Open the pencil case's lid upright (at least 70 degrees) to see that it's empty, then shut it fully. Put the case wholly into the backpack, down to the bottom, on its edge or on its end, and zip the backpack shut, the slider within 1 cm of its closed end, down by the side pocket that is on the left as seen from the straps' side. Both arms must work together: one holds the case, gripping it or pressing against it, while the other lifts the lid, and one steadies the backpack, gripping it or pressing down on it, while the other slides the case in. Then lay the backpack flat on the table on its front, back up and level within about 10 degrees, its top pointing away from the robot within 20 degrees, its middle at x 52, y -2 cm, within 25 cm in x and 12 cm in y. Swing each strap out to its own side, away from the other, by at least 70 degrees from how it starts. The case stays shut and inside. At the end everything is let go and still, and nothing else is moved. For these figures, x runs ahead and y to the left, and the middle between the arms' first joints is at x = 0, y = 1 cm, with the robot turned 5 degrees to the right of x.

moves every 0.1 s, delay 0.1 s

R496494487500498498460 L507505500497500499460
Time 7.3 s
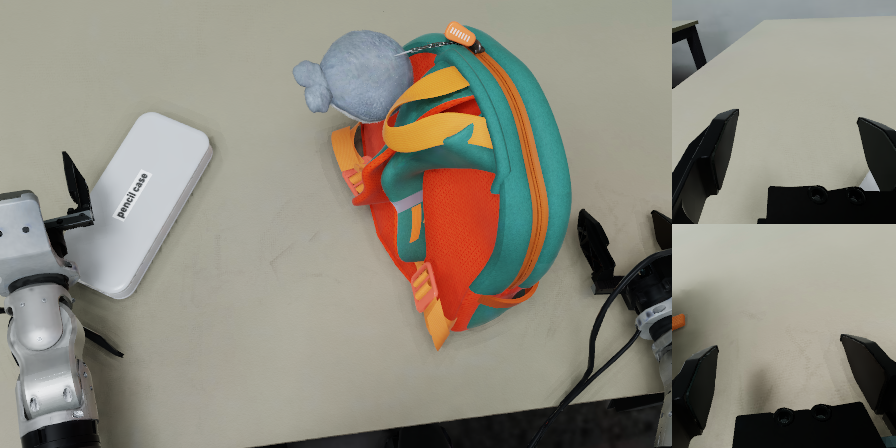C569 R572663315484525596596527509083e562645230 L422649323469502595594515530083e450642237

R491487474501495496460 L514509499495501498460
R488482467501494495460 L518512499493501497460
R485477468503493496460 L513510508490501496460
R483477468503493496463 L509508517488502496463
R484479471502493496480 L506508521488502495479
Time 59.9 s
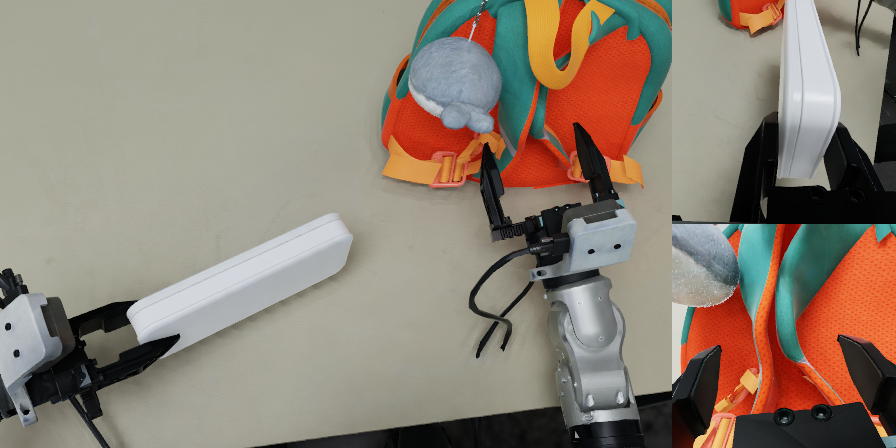C569 R543638324478479595598492521079e556647237 L463642283583533545549497413029e423600226

L497479512502495500490
L497480512502495501490
L496480511502495502490
L497482511503496500490
L497483510503497500490
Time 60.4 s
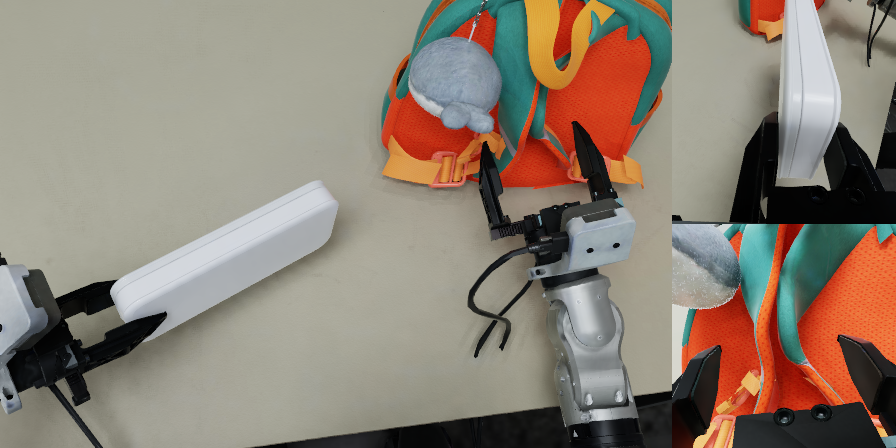C569 R543638325478479595598493521079e556647237 L462635286578537550555497416029e425591228

L497485510503497500490
L498486508503497501490
L498486508503497500490
L497487508502497501490
L497491507502497500490
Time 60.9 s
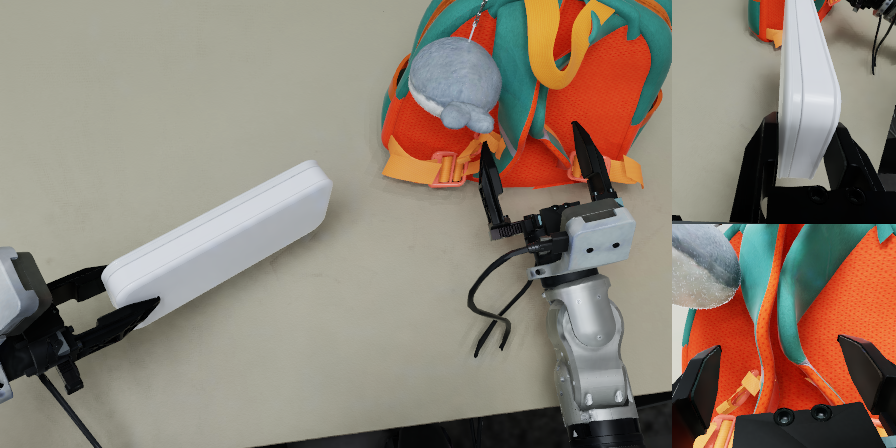C569 R543638325478479595598493521079e556647237 L461631288577538552557498418029e427585230

L498494505
L498495504503499500490
L498496504
L498496504
L498496504
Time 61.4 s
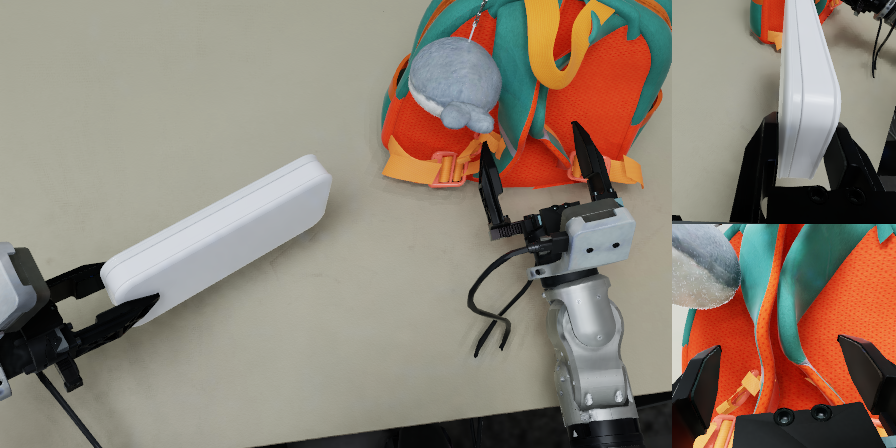C569 R543638325478479595598493521079e556647237 L461630288576537553558497418029e427584230

L498496504
L498497503
L499498502
hold
hold
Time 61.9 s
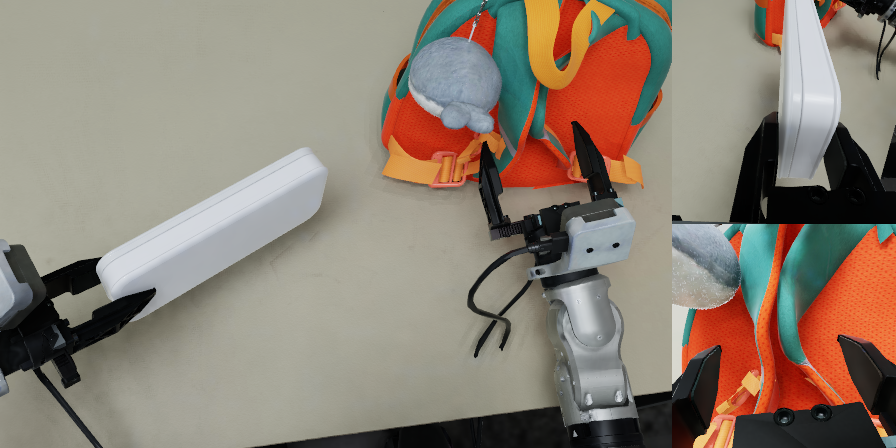C569 R543638325478479595598493521079e556647237 L461630289576537554559499419029e427584231

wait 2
R500498510500499500493
R500496519500497500493
R500498518500498500484
R502500512499499500487
R502500505499500501493
R501500502
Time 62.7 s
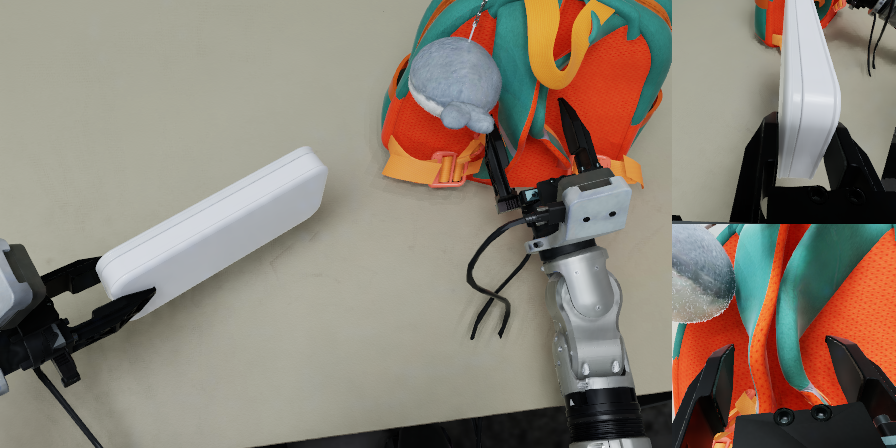C569 R542636331476479595597492523061e556645243 L461630289576537554559499419029e427584231

R502500500500500501460
R501499500500500501460
R501499500500500501460
R502499500500500501467
R502499500501500501468
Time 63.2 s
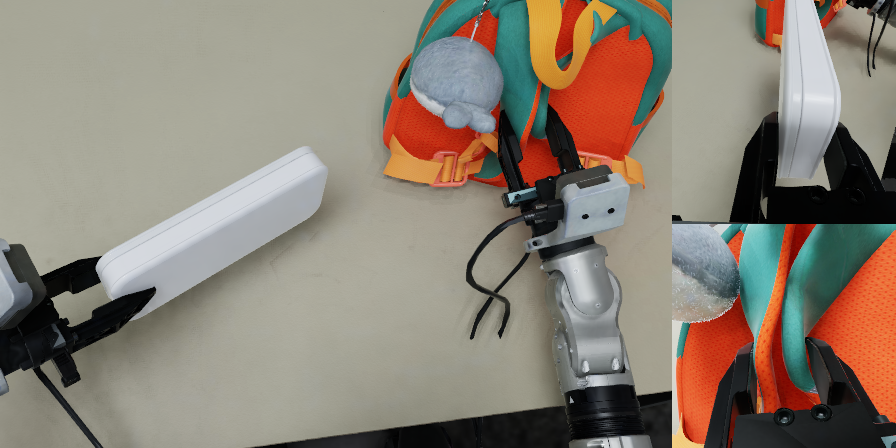C569 R542637331475480595597492524033e555645243 L461630289576537554559499419029e427584231

R502499500501500500468
hold
hold
R498499497500497500490
R495498494500494500490
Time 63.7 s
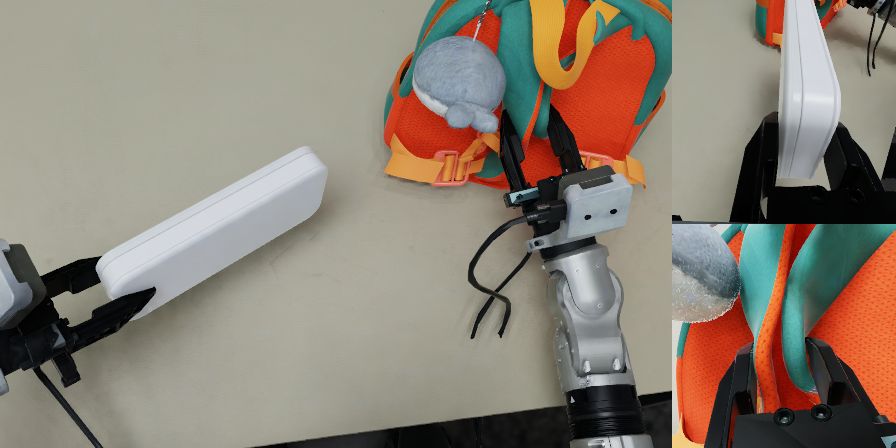C569 R542636331475479595597492524033e556645243 L461630289576537554559499419029e427584231

R490497488500489500490
R486498483500485500490
R483498481501482501490
R482497482501481501490
R482497482501481501490
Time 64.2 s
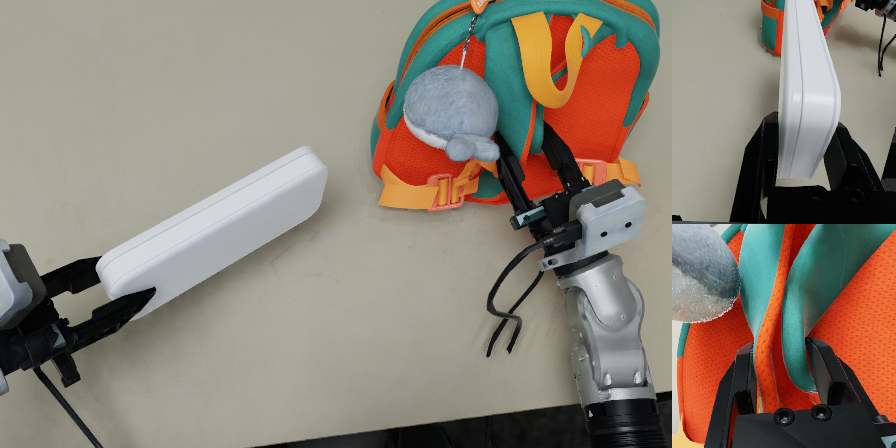C569 R539636325459480589591492540033e559644240 L461630289576537554559499419029e427584230

R483498482501481501490
R484498483501482501490 L498491505498506499490
R487498486501485500490 L496484509496511499490
R491498489501488500490 L496482510494513499490
R494498493501493501490 L496491504494508501490
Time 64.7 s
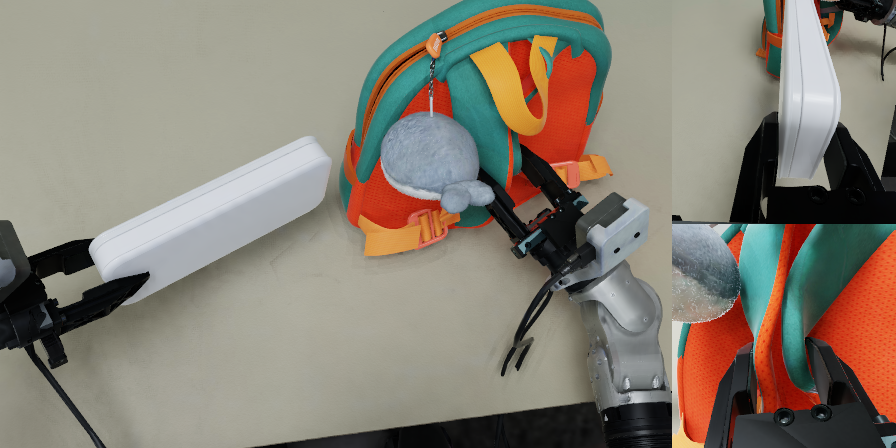C569 R533636318438480576578493562033e562643240 L460625292580535548552498415029e426588230

R496498495501496501490 L495495502494507502490e498513505
R496498496501496501490 L496496500494507502490
R496499496501496500490 L497494502495507500490
R497499497501497500490 L496501499493506501490
R498499498 L497499500495505500490
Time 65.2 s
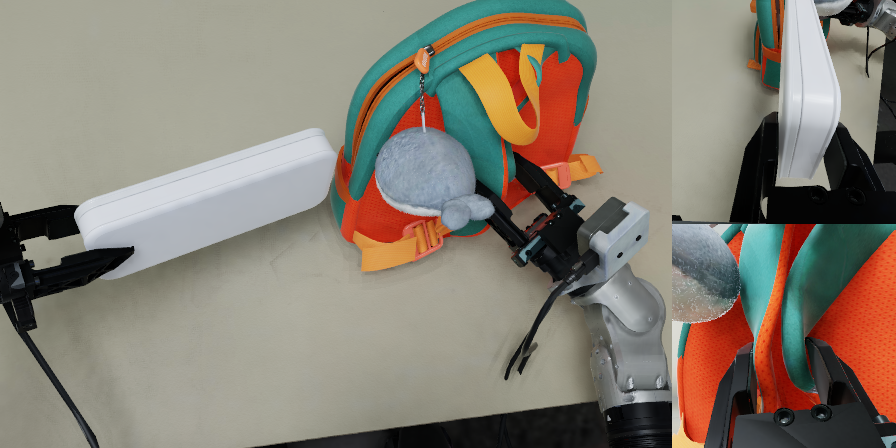C569 R532636316433479572574493567033e562643240 L459620295584538538543495410029e424595232

R498499498501497501490 L497498500495505500490
R498499498501497501490 L498496500496506500490
R498499498 L499497500496505500490
R498499498 L499500499497503500490
R498499499 L500502497497502500490
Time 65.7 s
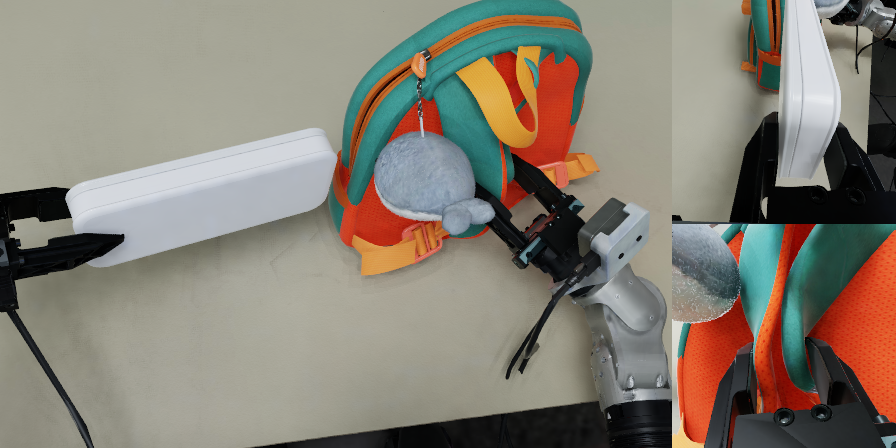C569 R531636316432479570572493569033e562643240 L458618296586539531537492407029e424598237

R499499499 L501500497
L502499497
L502499498
L502499498
hold
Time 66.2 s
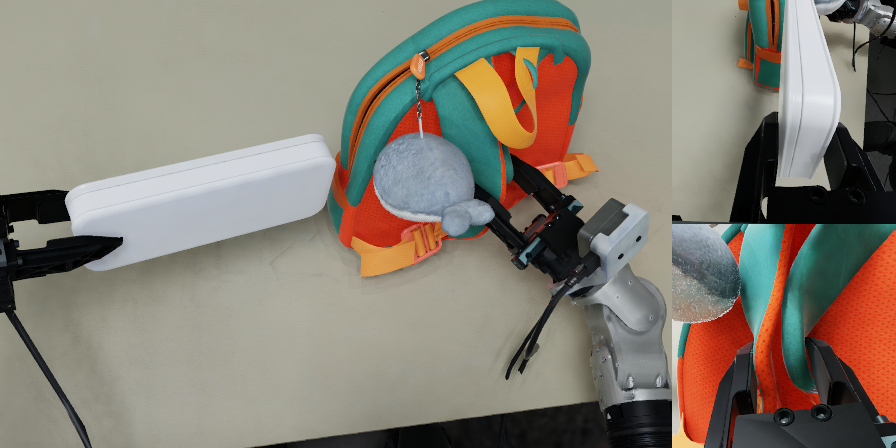C569 R531636316431479569572493569033e562643240 L458619296587540530536491407029e425599238

hold
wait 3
L499499515501501500490
L499500530502501501490
L501506526500497503490
L502513512497494504490
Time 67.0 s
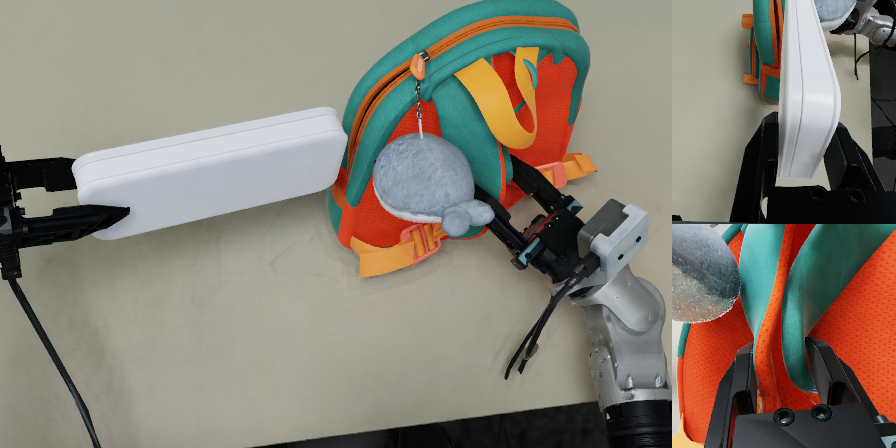C569 R531636316431478569572493569033e562643240 L459616302588537529533494406029e426601243

L510511503498494503490
L516507503500495501490
L520504503500496500490
L521504505501497500490
L525503507500496502490
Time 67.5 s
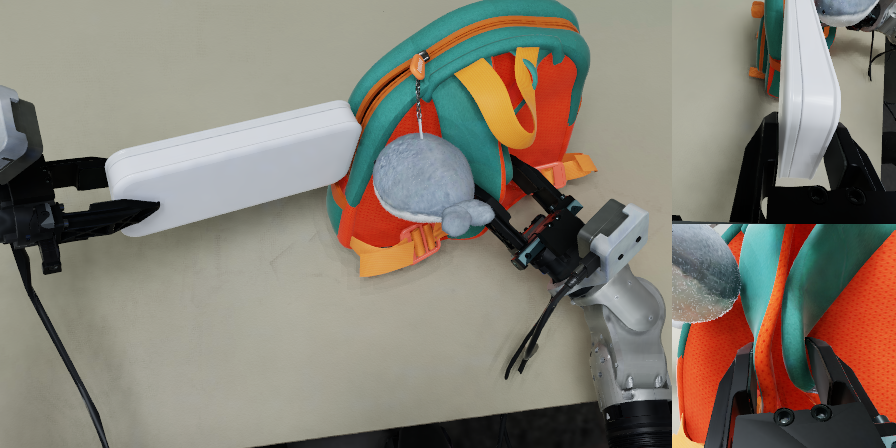C569 R531636316431478569572493569033e562643240 L464621304585541533539492408029e426602244

L530501509499496503490
L535500510497498507490
L537500512495500509490
L537503514494500513490
L536507514493499516490
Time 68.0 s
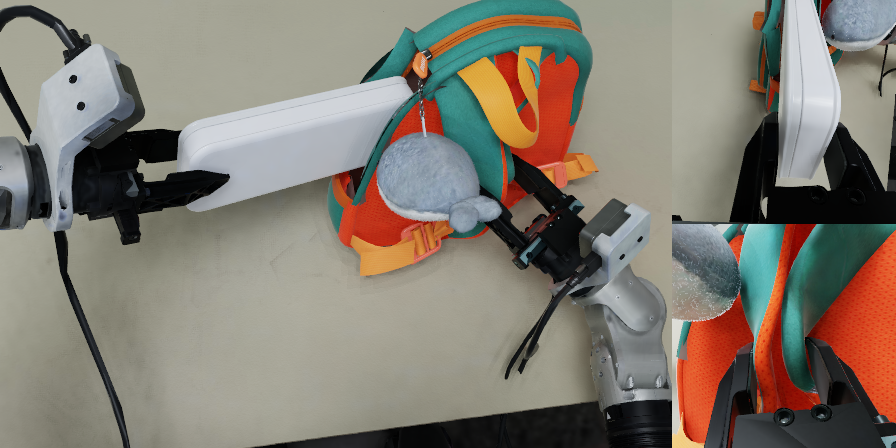C569 R531636316431478569572493569033e562643240 L478618309580548534542494410029e430601252

L522509509494498513490
L521512509493498514490
L526513512493498516490
L520509510495499513490
L515512509495498513490
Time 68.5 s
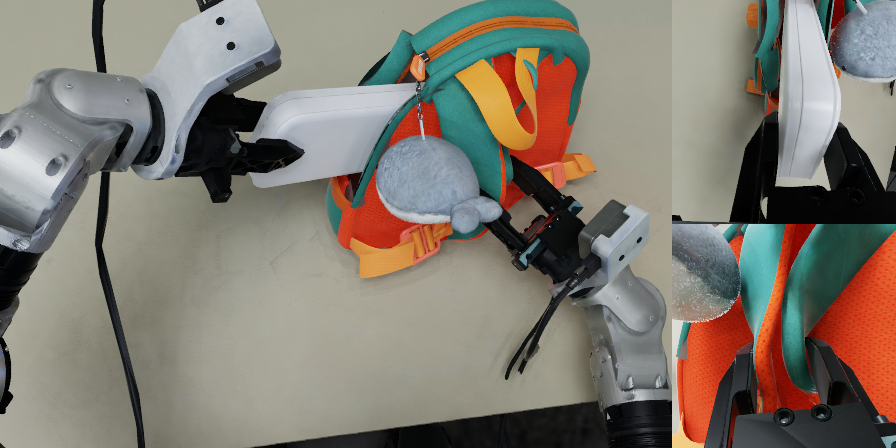C569 R531636315431478569571493570033e562643240 L492620315569566530544494410029e441597265

L516513508495499513490
L515511508496499512490
L510510507497499509490
L510510506498500508490
L510509506499500507490
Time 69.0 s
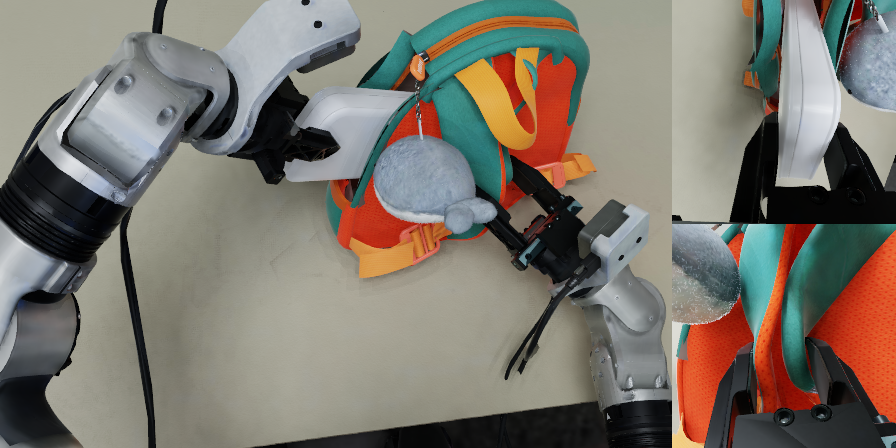C569 R531636315431478569571493570033e562643240 L498624318559577524546493412029e452594271

L508507506500500506490
L505504504501500505490
L505503504501501505490
L506503504501501505490
L507503504501501505490
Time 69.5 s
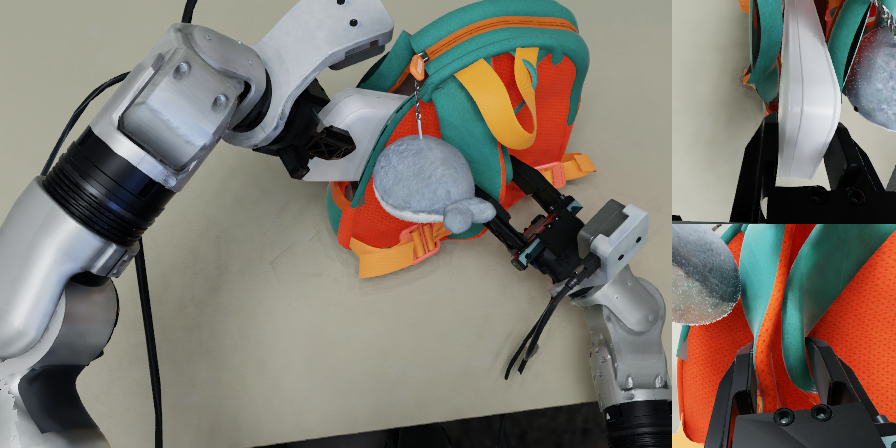C569 R531636315431478569571493570033e562643240 L501628319554581522547493412029e457593273

L507503505501501505490
L506502504501501504490
L503500503502501503490
L501499502502501502490
L501498502502501502490
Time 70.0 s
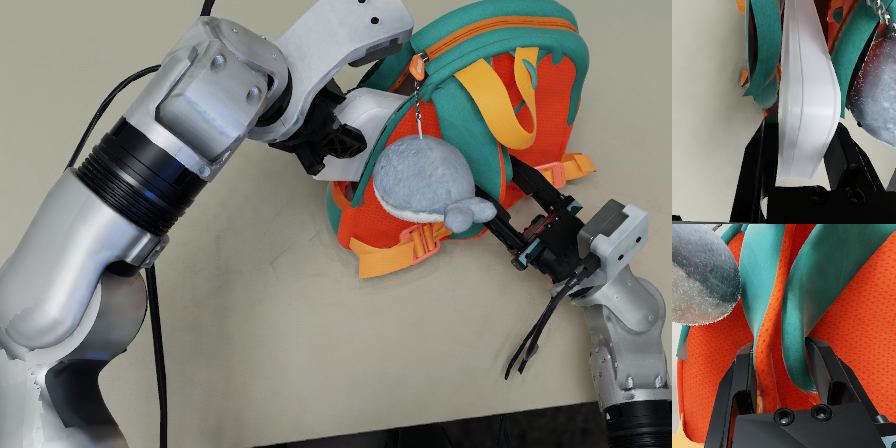C569 R531636316431478569571493570033e562643240 L503629320552583521547493412029e461593274

L501498502502501502490
L501498502503501503490
L501498501502501502490
hold
hold
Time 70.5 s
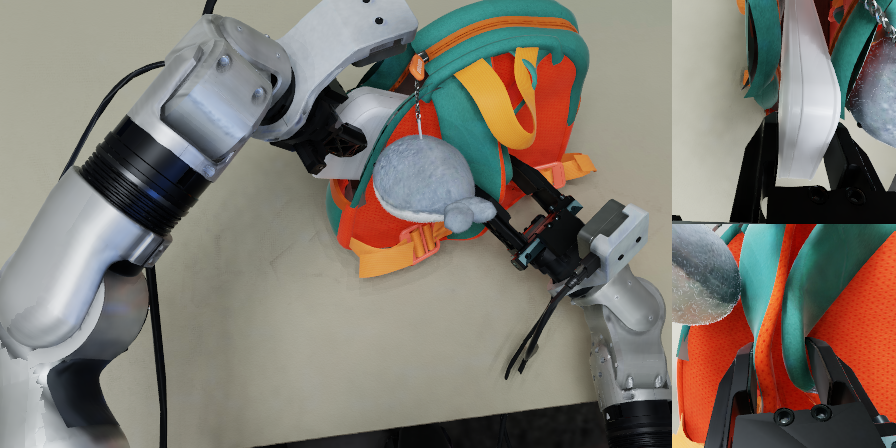C569 R531636316431478569571493570033e562643240 L503629320550584521547494412029e462592274

hold
hold
L500500501500500500514
L501500500500500500512
L500500500500500500510
L500502498
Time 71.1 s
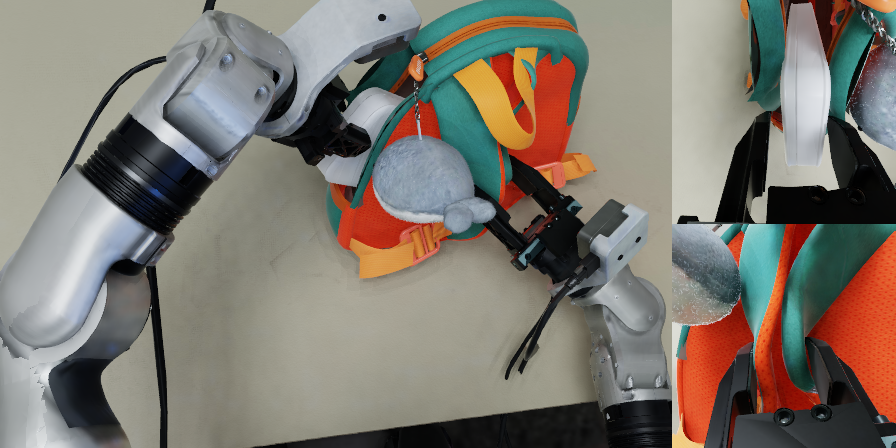C569 R531636315431478569571493570033e562643240 L503628321550584523546496412039e462592274

L500502499
L500502499
L495496497
L490491495
L489488494505505499500
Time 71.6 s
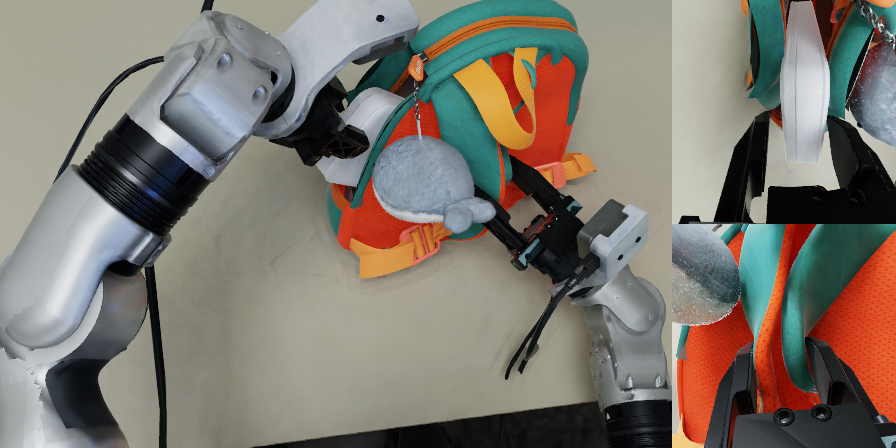C569 R531636315431478569571493570033e562643240 L502627320550584522547496412040e461592274

L491488495511510498500
L494488495516514497500
L495489496517515497500
L496492498518515497461
L497496499519515497461
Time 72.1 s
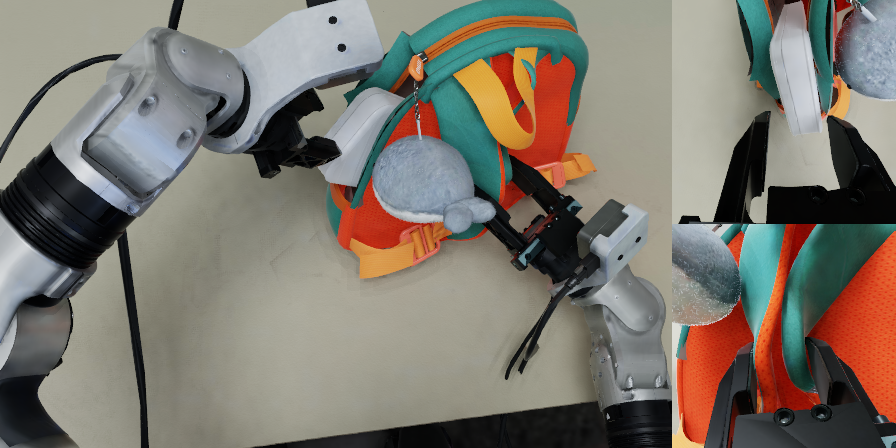C569 R531636315431478569571493570033e562643240 L498623318556579527532510406033e450592270

L496498499519514497475
L497498500520514496495
L497498500520514496500
L497498500520515496500
L501498502520515496500
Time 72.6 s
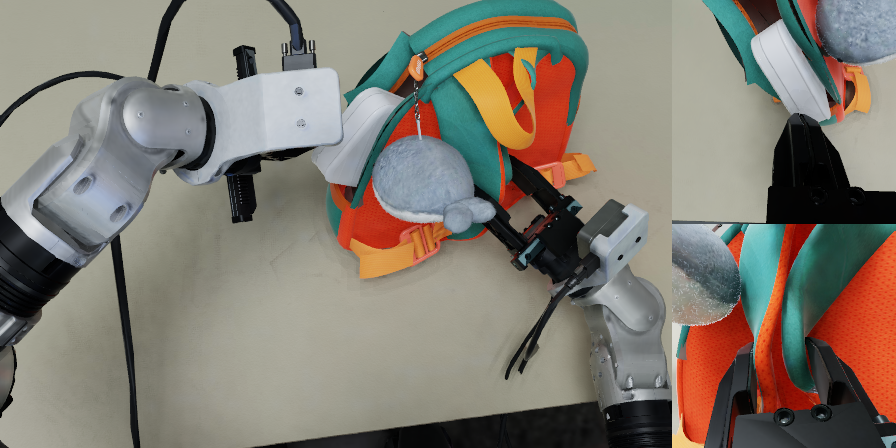C569 R531636315431478569571493570033e562643240 L495625316565569532512533406000e441598265

L505500504520514496500
L507501506520514496500
L506502507520513496500
L509504507513508497500
L510507508507503498500
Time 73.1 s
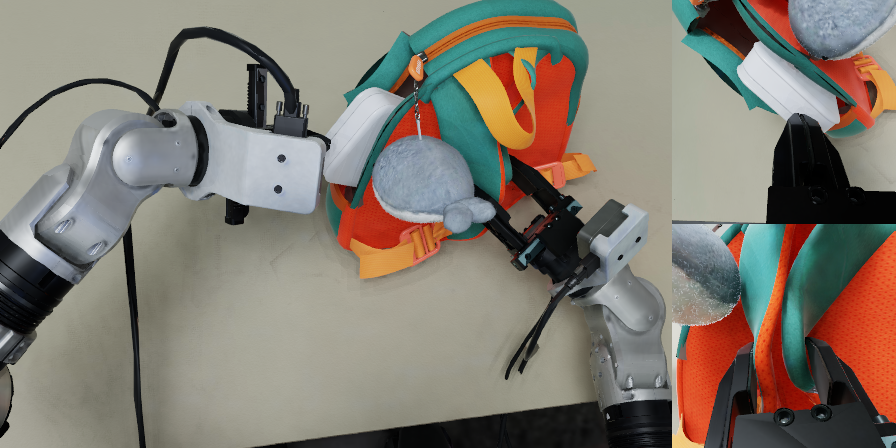C569 R531636315431478569571493570033e562643240 L498627317575557533493557418000e439604263

L511510508
L511513508
L510513508
L510513508
L510513509
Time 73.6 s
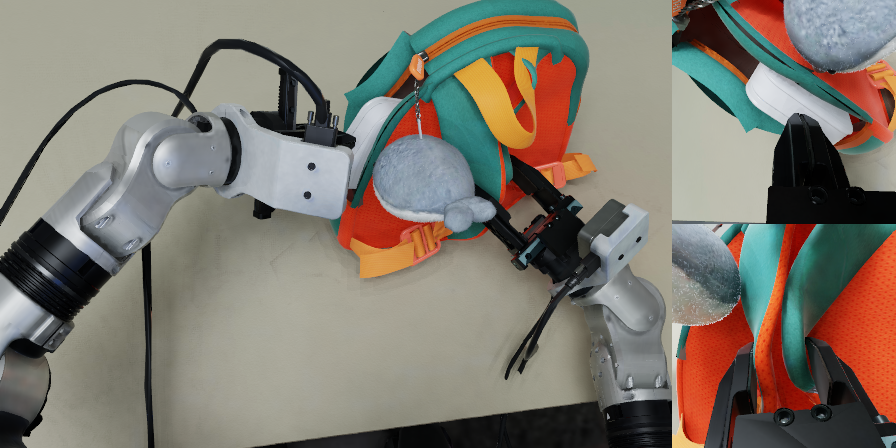C569 R531636316431478569572493570033e562643240 L503632319576556534492560420000e443607266

L510514508
L510514508
L510513508
L505509507
L501503505
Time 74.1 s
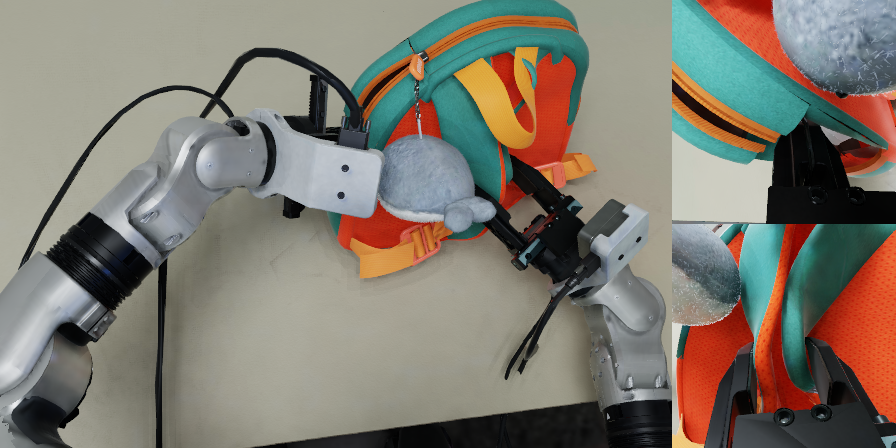C569 R531636316431478569571493570033e562643240 L509638322576556534492560420000e448610268

L489492498504501504500
L479485493507502508500
L476479489508504511500
L479478487508505512500
L487476490509506514530
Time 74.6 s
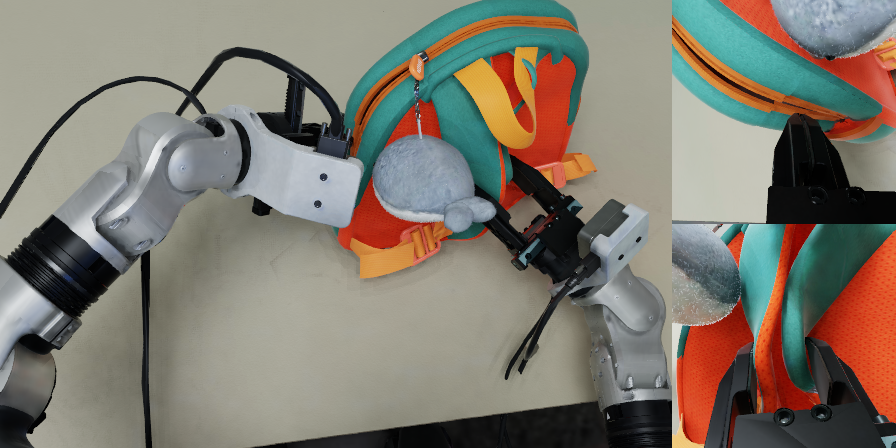C569 R531636316431478569572493570033e562643240 L502633320571561537484564425000e444606266

L492475493510506515530
L499474497511506516521
L500474499511505517500
L504475501511504518500
L506477501511504518500
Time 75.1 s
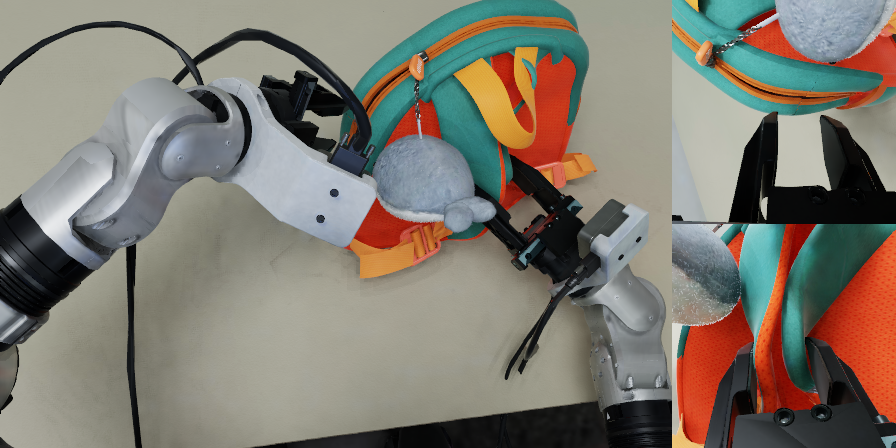C569 R531636316431478569572493570033e562643240 L501620318559570541460569439030e443596266

L510480503511504518500
L512481504511504518500
L516484506511504518500
L516485509511503518500
L513490509509502514500
